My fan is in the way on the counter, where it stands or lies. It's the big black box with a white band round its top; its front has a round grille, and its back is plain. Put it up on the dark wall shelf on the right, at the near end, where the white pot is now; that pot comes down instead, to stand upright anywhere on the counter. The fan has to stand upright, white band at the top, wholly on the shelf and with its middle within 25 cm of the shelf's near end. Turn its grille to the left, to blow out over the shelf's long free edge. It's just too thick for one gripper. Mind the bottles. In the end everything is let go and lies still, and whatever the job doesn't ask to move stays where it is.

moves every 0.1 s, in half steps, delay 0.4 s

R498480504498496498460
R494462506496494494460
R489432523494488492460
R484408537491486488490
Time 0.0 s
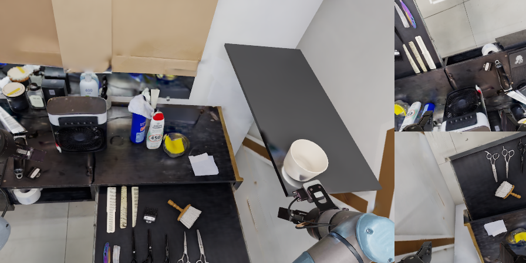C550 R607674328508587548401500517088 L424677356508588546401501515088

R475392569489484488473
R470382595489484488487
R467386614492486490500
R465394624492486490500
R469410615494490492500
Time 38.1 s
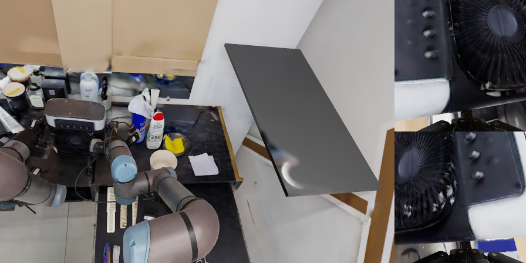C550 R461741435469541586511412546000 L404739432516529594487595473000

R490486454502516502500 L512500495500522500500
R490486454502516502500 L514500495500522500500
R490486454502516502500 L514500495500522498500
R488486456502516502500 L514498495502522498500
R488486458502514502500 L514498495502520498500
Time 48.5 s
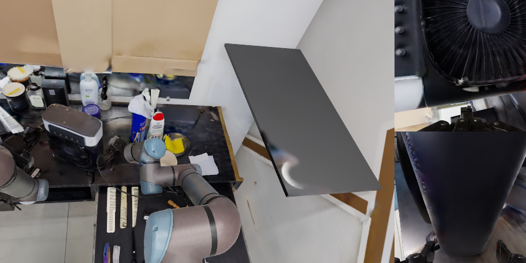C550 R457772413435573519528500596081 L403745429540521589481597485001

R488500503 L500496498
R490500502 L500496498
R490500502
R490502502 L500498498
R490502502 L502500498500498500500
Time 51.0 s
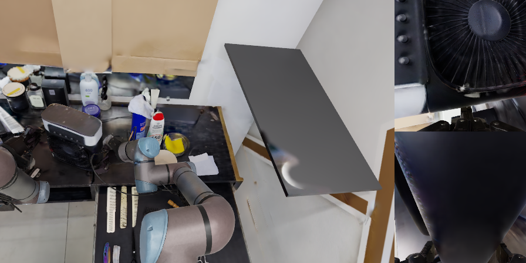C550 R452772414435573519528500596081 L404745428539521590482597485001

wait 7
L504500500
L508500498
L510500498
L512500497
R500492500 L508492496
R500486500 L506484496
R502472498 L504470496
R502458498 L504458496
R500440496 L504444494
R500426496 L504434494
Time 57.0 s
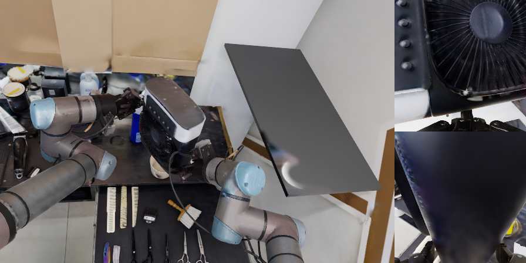C550 R532698375458574553579500562081 L502671414584521551476597499001

R602410453500524500490 L641414474500526500500
R610402451500526500490 L653408471500528500500
R584424462500520500490 L619428477500520500500
R586422462500522500490 L623426477500522500500
R590420460500522500490 L627424474500522500500
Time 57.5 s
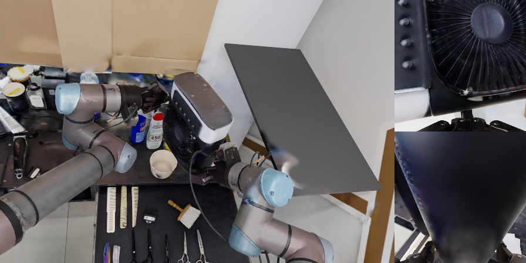C550 R547686368465573558586500552081 L522658410589521540476597502001

R600412458500524500490 L641416472500524500500
R608404453502526500490 L653408469500526500500
R584424464502520500490 L621428475500522500500
R586422462502522500490 L623426475500522500500
R569438471500516500490 L599444480500518500500
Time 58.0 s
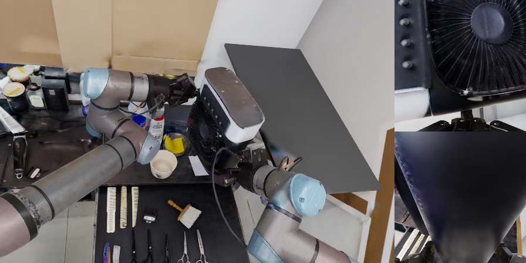C550 R562674361472574562591500541081 L541646406593521529477597505001

R557448477500514500490 L583454482500514500500
R547458482500510500490 L567466487500512500500
R539466486500508500490 L556472490500510500500
R536470488500508502490 L552476490500508500500
R534472491502508502490 L548478492500508500500
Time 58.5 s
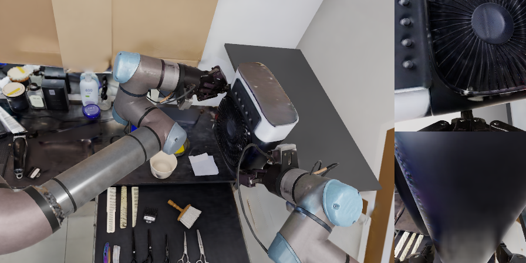C550 R575662356479573565595500531081 L559634403596521518478597507001

R532472491502508500490 L548478492500508500500
R532474493502506500490 L544480492500508500500
R534478494 L546484494500506500500
R536480496500504500490 L546488496
R538484498 L548490498500506500500
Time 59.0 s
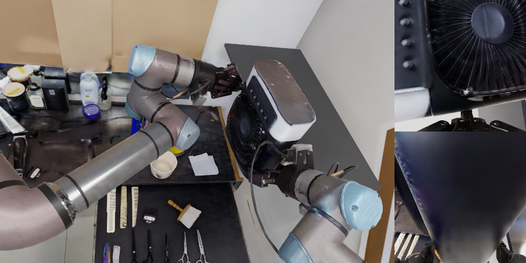C550 R580658353482573565597500526081 L567630401597521514478597508001

R540486498500504500490 L550492500
R542488500 L552494500
R542488500500506500490 L552494500500506500500
R542488500 L552494500
R540488500 L550494500
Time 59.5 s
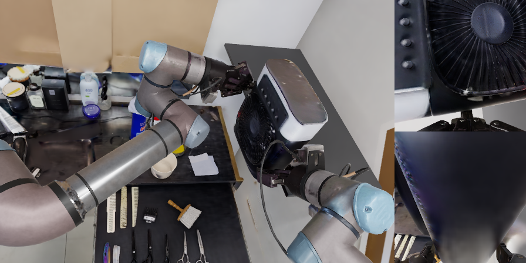C550 R585655352484573566597500524081 L574627400597521511478597509001

R542492504 L550498502
R544498506 L550502504
R546502508 L550506506
R546504510 L550508508
R548506510 L550510508
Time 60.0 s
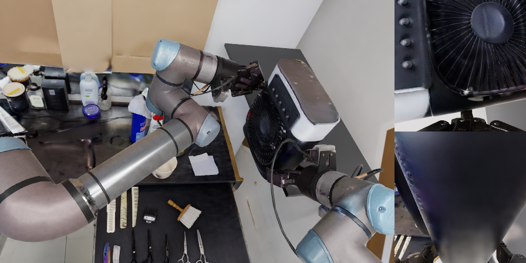C550 R591653352486574566598500521081 L581626400597521509479597510001

R549506512500502502490 L552512510500502500500
R549506512 L552512510
R544506510 L548512508
R547506512 L548512508
R547506512 L548512508
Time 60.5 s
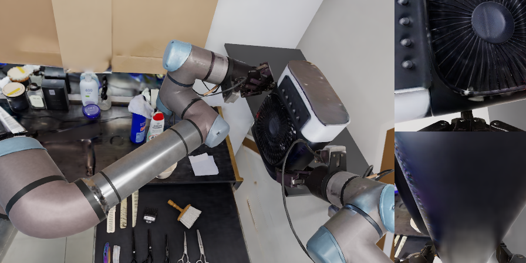C550 R598654353486574566598500521081 L588626401597521509479597510001

R549508512 L548514508
R549508512 L550514510
R551510512 L550514510
R551510512 L550514510
R542508510 L542514508
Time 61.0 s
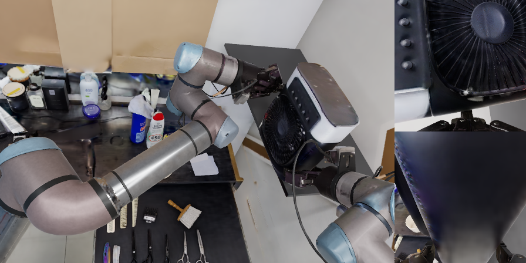C550 R605655354486574566598500520081 L595627402598520508479597510001

R540508510 L542512508
R538508510 L540512508
R538506510 L538512508
R536506510 L538512508
R534506510 L536512506
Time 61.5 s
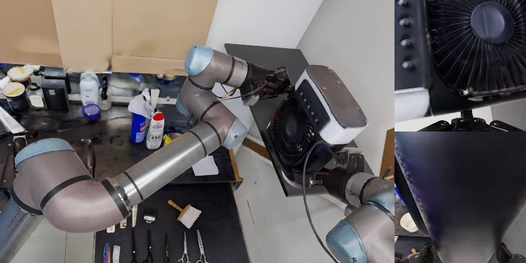C550 R611657355486574566598500520081 L602629404598520508479597510001

R533506511 L534512506
R528504509 L528512505
R522508507 L524514505
R520510507 L520516503
R516512505 L516518503
